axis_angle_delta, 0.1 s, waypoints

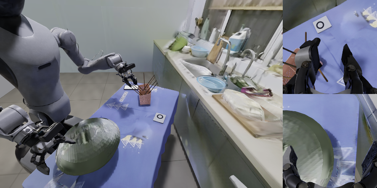R 451 -254 223, 79 9 -61, 13 -99 3, 121. L 469 326 248, 78 -31 -54, -45 -88 -15, 37. Camera 829 -367 706, -32 76 -57, 92 39 0

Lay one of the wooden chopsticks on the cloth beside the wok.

left position: 2.5 9.2 -3.7; rotation: 0.32 -0.33 -0.89 18.8; gripper: 3.6
